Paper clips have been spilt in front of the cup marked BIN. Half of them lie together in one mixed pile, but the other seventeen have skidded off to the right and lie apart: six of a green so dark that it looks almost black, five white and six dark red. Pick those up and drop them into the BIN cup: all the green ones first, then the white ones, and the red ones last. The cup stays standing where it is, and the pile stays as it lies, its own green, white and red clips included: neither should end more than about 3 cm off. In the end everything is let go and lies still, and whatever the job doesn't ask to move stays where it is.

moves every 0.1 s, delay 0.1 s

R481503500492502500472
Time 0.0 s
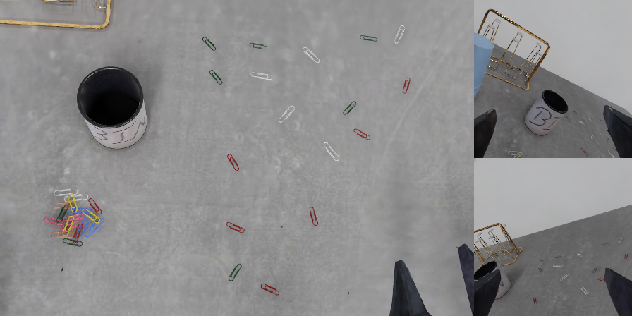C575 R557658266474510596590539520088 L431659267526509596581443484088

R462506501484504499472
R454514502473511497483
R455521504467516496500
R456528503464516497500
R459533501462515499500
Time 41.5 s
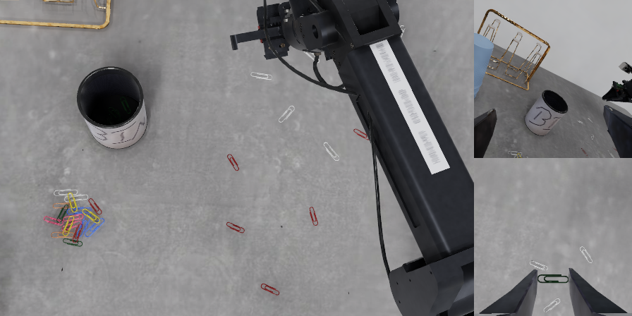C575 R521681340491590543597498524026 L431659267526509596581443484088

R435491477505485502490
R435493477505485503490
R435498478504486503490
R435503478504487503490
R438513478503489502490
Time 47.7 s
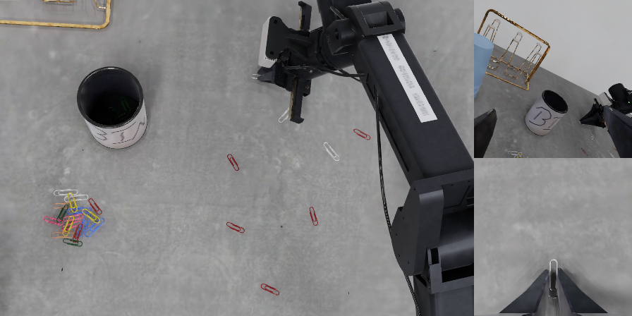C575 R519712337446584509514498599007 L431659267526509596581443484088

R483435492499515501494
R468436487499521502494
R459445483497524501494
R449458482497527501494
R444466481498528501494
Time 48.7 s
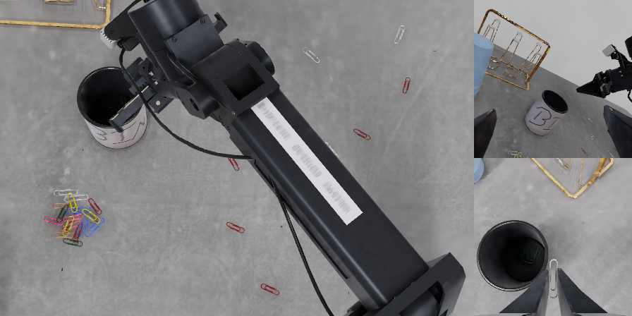C575 R477679323464584540572497570007 L431659267526509596581443484088

R477518494499513501494
R490509501501508501494
R493506502501504500494
R494504500
R497503499
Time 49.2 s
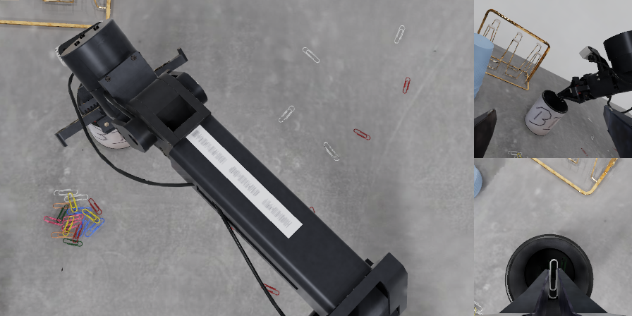C575 R467685321470584544581498559007 L431659267526509596581443484088

R501502499
R501502499
R501502499
hold
hold
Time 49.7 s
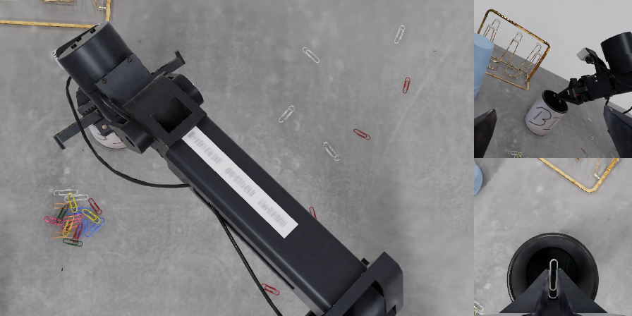C575 R467687320470585544581498559007 L431659267526509596581443484088

hold
R500497501501501500525
R500496500501500500525
R516488501499507500519
R532480501498513499500
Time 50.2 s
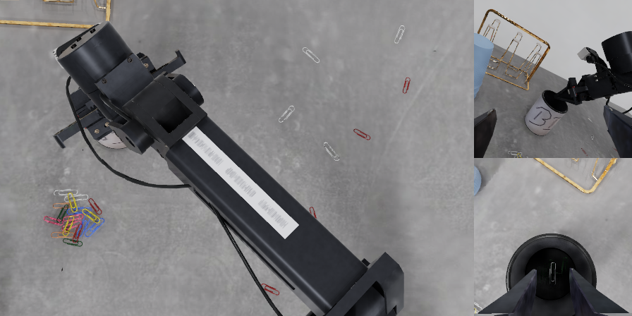C575 R468686320471585545582498557029 L431659267526509596581443484088

R555477503495524497500
R569481505491532496500
R573496503487537495500
R571506501485538496500
R566517499483538498500
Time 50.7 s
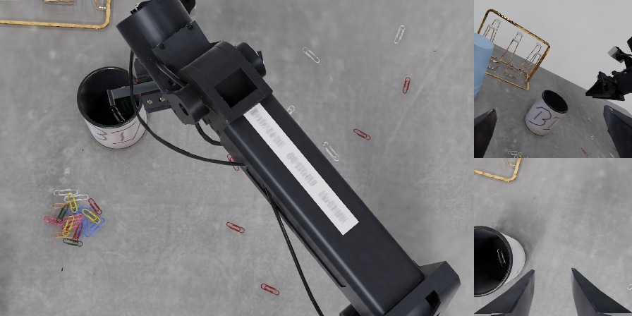C575 R493677323492590544598499519031 L431659267526509596581443484088

R563525498482538499500
R558537497481538502500
R554544496480538504500
R543554496482535507500
R534561495483532508500
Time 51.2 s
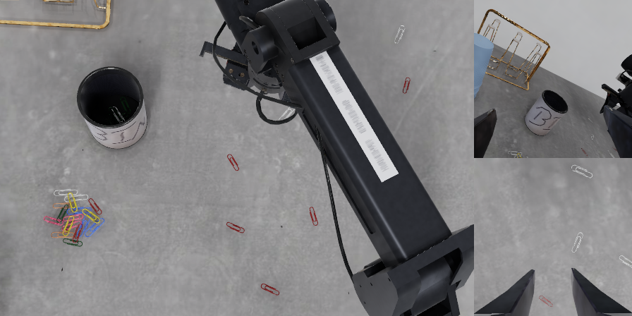C575 R521691324509598517592499461031 L431659267526509596581443484088

R517553497488523507500
R506544498492515506500
R499531497495507504500
R499524498497503502500
R501518498
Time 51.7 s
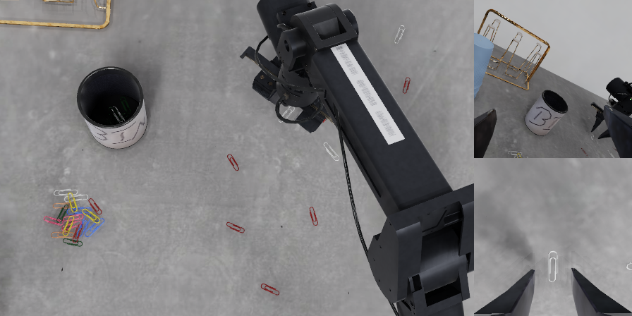C575 R528711324502600501577499437031 L431659267526509596581443484088

R501516497497500501500
R501510497497500500500
R501509497
R501509497
R501509497
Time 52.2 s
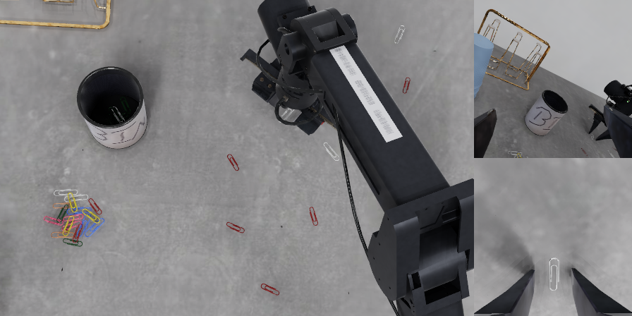C575 R528713324501600500577499436031 L431659267526509596581443484088

R501509497
R501509497
R501509497
R501509497
R501509497498500500491
R501509497498500500491
R501509497498500500482
R500508497498500500484
R500508497498500500487
R500508496497500499491
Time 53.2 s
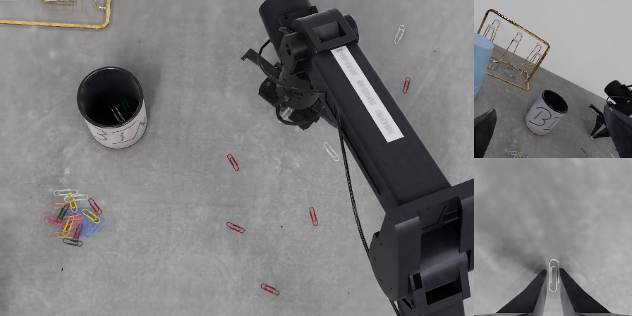C575 R528713324501600501577500436009 L431659267526509596581443484088

R501489496499497497493
R501470496502495495495
R492447495508486492495
R483434496512479489494
R466438495515472488494
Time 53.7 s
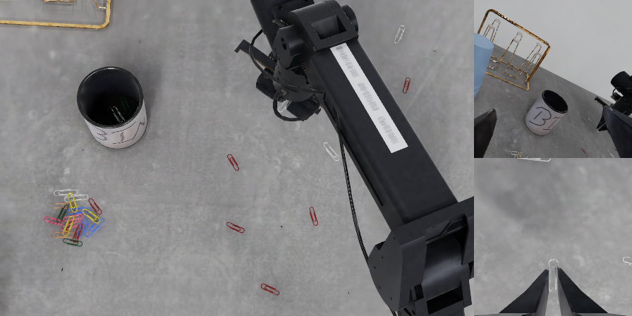C575 R525700325505599510583501444007 L431659267526509596581443484088

R457447493515468488494
R446461492516466490494
R441469494518465492494
R434482496518466496494
R431491498518466498494
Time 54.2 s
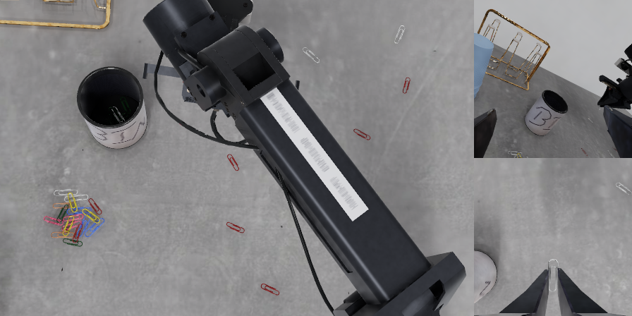C575 R499679322504592540600500491007 L431659267526509596581443484088

R432506499515470500494
R433515500513473501494
R451518501509480501494
R468519501505485500494
R483513502502492500494
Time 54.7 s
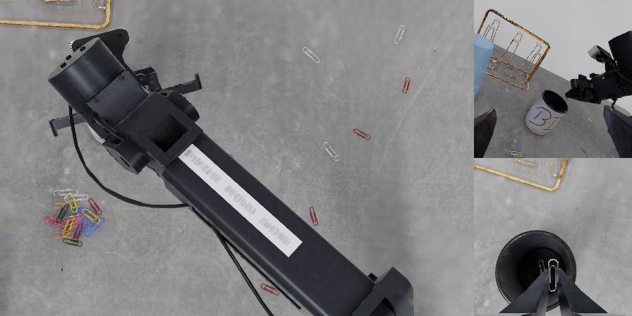C575 R472682320484582554595499530007 L431659267526509596581443484088

R488509502501497500494
R494506500
R496504498
R499502500
R500502500
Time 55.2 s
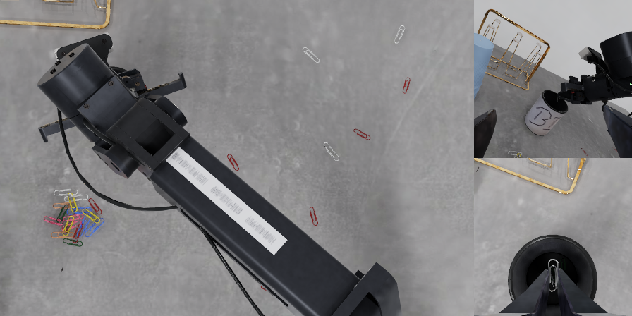C575 R467685320480581555593499536007 L431659267526509596581443484088

R500503500
R501503500
R500503500
R500503500
R500503500
R500503500
R500503500
R500503500
R500503500
R500503500
R500503500
R500503500
R500503500
R500503500
R500502500
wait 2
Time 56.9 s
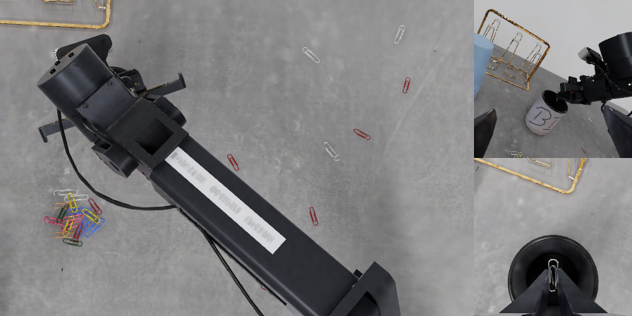C575 R467686320480581555593499536007 L431659267526509596581443484088

hold
hold
R501499499499500499525
R501498499499500499525
R516491505499498499519
R531485511498496499500
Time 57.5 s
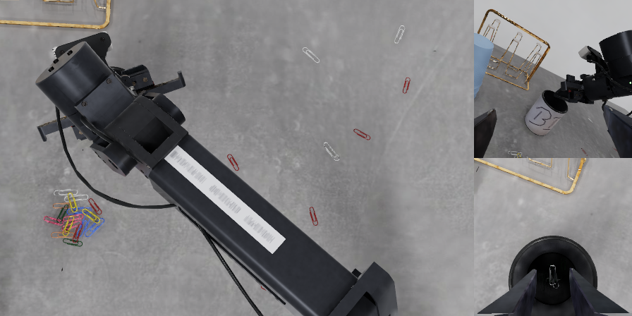C575 R467685320480581555593498536028 L431659267526509596581443484088

R551479520497494499500
R562476524496492499500
R566486523494489498500
R565494521494487497500
R564506519493485496500
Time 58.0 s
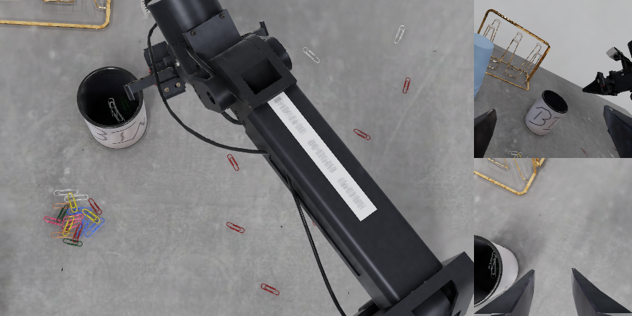C575 R494678331478585548589498545031 L431659267526509596581443484088

R562511518493484496500
R560520519493484497500
R558529518493485496500
R551540515494485496500
R546546513494486497500
